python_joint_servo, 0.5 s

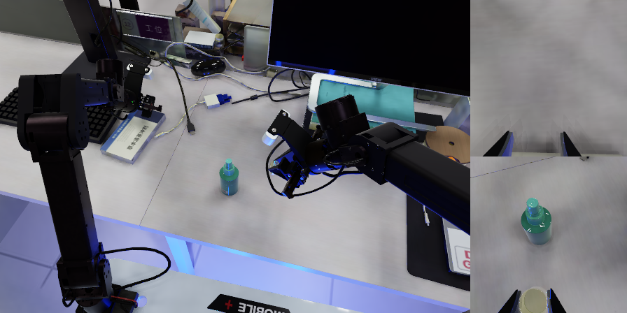R joints 37 87 69 -31 -23 -27, 285 -3 166, 20 67 -71, 96 -30 -1, 20. L joints 16 119 82 -10 17 19, 528 401 25, 65 -11 -75, -16 -99 1, 34. Camera -121 0 725, 59 12 -80, 20 -98 0
right.servo_j([0.647, 1.522, 1.204, -0.546, -0.402, -0.479])
right.gripper.move(0.020)
left.servo_j([0.277, 2.081, 1.427, -0.175, 0.292, 0.325])
left.gripper.move(0.034)

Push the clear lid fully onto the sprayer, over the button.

right.gripper.move(0.000)
left.servo_j([0.321, 1.890, 1.166, -0.150, 0.257, 0.299])
left.gripper.move(0.032)
